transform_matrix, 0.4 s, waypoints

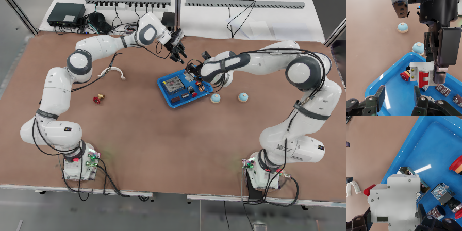R 499 -88 152, 21 60 -77, -25 -73 -64, 65. L 593 -53 202, -24 -67 -70, -94 34 0, 45. Camera -307 -29 1182, 45 2 -89, 5 -100 0
right matrix: 0.945 -0.254 0.205 0.499 -0.326 -0.729 0.602 -0.088 -0.003 -0.636 -0.771 0.152; gripper: 0.065
left matrix: -0.234 -0.941 -0.243 0.593 -0.658 0.337 -0.673 -0.053 0.715 0.003 -0.699 0.202; gripper: 0.045

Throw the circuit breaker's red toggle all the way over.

right matrix: 0.943 -0.258 0.209 0.499 -0.332 -0.724 0.605 -0.085 -0.005 -0.640 -0.768 0.151; gripper: 0.025
left matrix: -0.231 -0.943 -0.240 0.593 -0.660 0.333 -0.673 -0.053 0.715 0.002 -0.699 0.205
